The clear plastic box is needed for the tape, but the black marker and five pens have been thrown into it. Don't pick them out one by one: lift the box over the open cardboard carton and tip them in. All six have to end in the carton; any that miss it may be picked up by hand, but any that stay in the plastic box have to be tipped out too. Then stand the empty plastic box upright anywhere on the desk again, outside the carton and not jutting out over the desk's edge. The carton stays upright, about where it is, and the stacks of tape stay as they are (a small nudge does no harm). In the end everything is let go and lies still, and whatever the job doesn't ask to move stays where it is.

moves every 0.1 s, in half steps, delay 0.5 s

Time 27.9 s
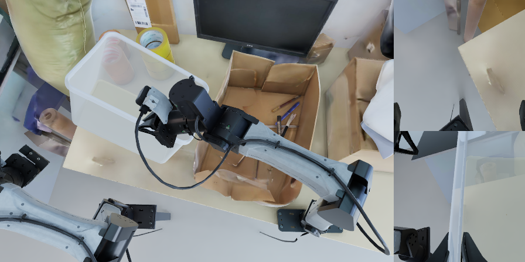C569 R453640303410542508519523595010 L379645278460586531563501578098

R465542497533496477491
R467550497531496477491
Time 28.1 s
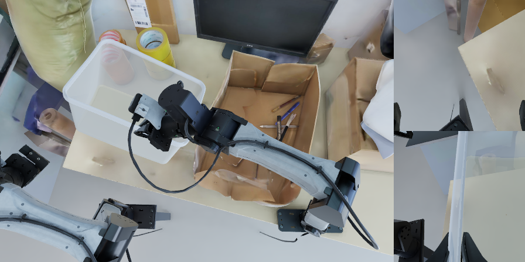C569 R450645301413548508519518597010 L379645278460586531563501578098

R469556497529496475491
R471560498529496475491
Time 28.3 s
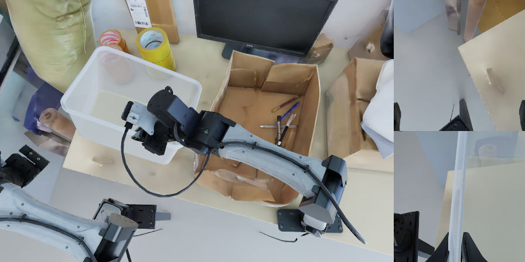C569 R447650300417555508517513598010 L379645278460586531563501578098

R476538504526498482491
R483536507523498488491
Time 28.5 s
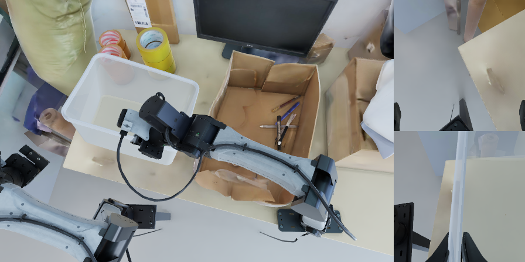C569 R445656299421561508516508598010 L379645278460586531563501578098

R487528510521500493491
R486528512521500495491
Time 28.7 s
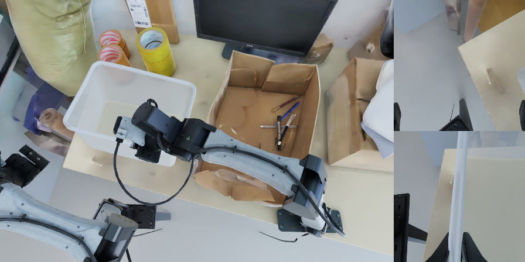C569 R442663297427568509515503599010 L379645278460586531563501578098

R486536512519500493491
R485538510519500493491
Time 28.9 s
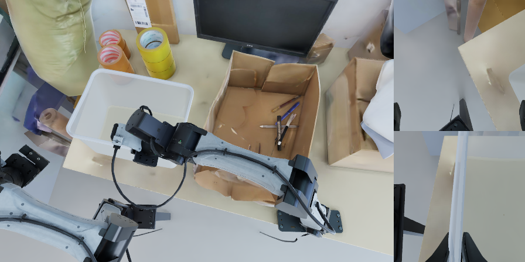C569 R441668295431572509513500599010 L379645278460586531563501578098

R485538508516500496491
R487538510514500498491
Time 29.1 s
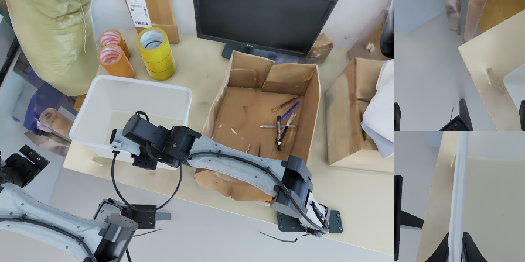C569 R441669295432573509513499599010 L379645278460586531563501578098

R487540510512500498491
R487544510512500498491
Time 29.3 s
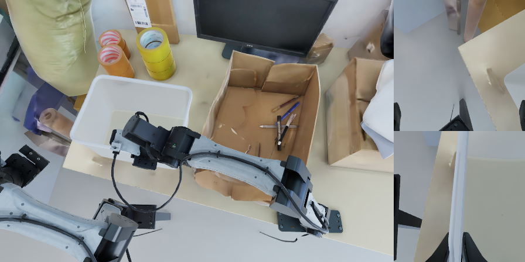C569 R441671295434574511513497599010 L379645278460586531563501578098

R489548508510500497491
R489550506510500497491
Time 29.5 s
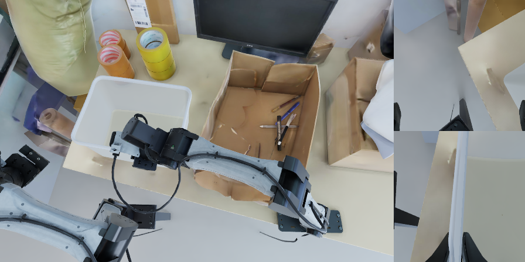C569 R441672295434574512512496599010 L379645278460586531563501578098

R491548505508500497491
R490546503506500497491
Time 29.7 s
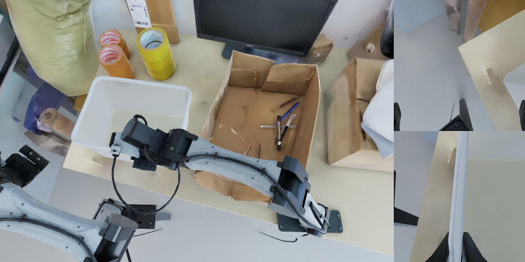C569 R441672295434574512512494599010 L379645278460586531563501578098

R492542503
R492540503
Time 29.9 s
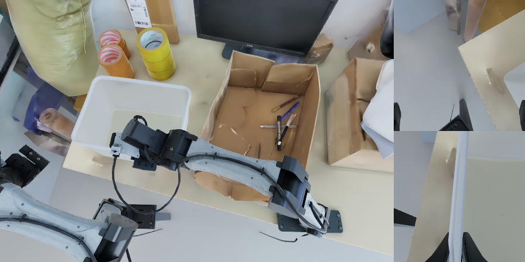C569 R440673296434574513512493599010 L379645278460586531563501578098

R492540503
R492540503
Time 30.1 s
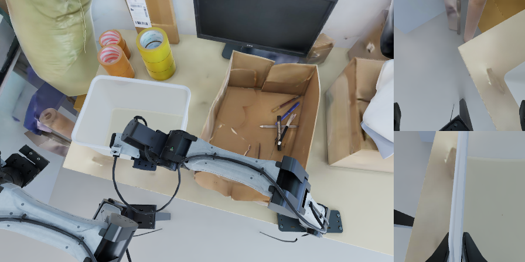C569 R440674296434574514512492599010 L379645278460586531563501578098

R492540503
R492540503
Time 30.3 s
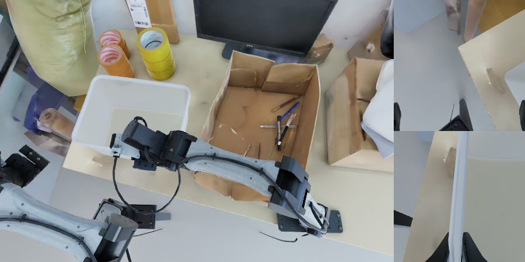C569 R440674296434574515512491599010 L379645278460586531563501578098

R494538501
R496532499
R496532499
R496532499
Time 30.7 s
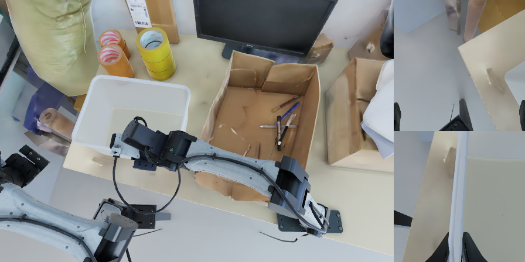C569 R440674296434574515512491599010 L379645278460586531563501578098

R496524499499500496540
R496518499499500496540
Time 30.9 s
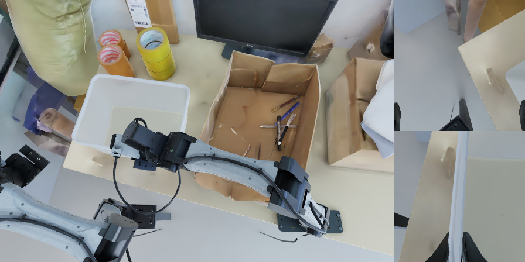C569 R440675297434573516512489599010 L379645278460586531563501578098

R501516496497500492531
R515524492494502485505
R527506490493502483500
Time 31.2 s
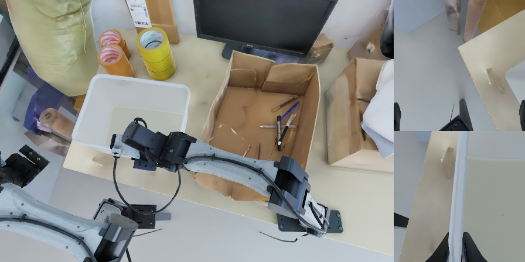C569 R440675297434573516512489599010 L379645278460586531563501578098

R536488486493500481500
R560460485491500479500
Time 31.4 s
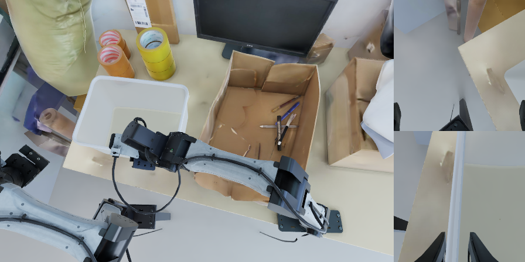C569 R437672298430569518513488598048 L379645278460586531563501578098

R584438481490500477500
R604430478490502475500
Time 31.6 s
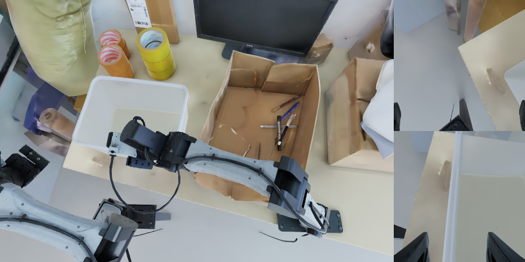C569 R437672298429568518513487598052 L379645278460586531563501578098

R616416476490502477500
R600430481491502481500
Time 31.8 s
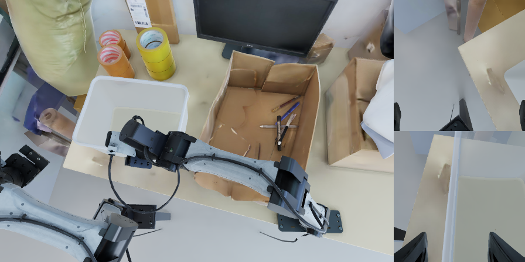C569 R436668298428566519513487598052 L379645278460586531563501578098

R581458486491502483500
R564494484489500481500
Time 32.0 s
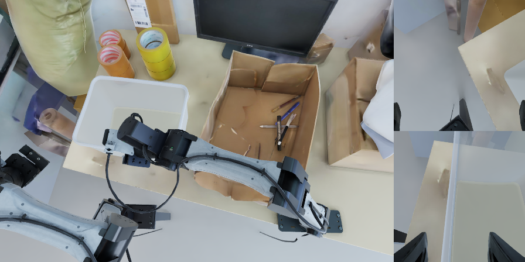C569 R438664297429568518513486598052 L379645278460586531563501578098

R554518484488500477500
R552520484488500477500
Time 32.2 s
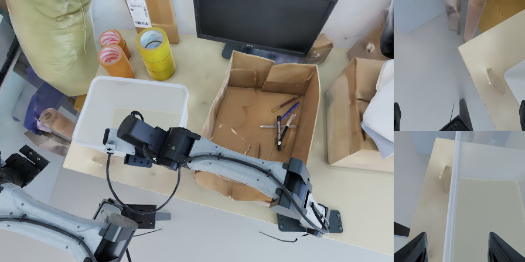C569 R442657297429568519513486598052 L379645278460586531563501578098

R550518484489500479500
R548516485489500479500
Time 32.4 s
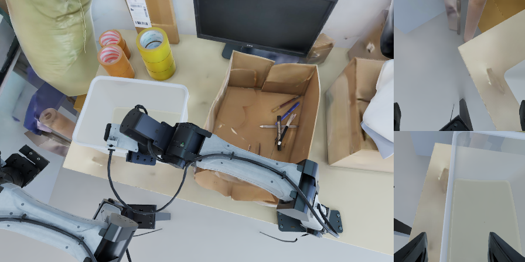C569 R444652297428566520513485598052 L379645278460586531563501578098

R548516485489500481500
R548514485489500481500
